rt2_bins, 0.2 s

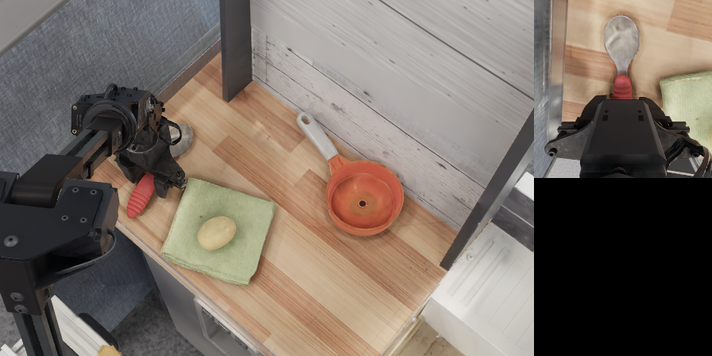R 242 171 17, -2 0 -100, 22 -98 -1, 35. Camera 41 -188 837, 32 29 -90, 66 -75 0

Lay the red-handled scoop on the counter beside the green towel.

0 128 128 130 128 127 128 86
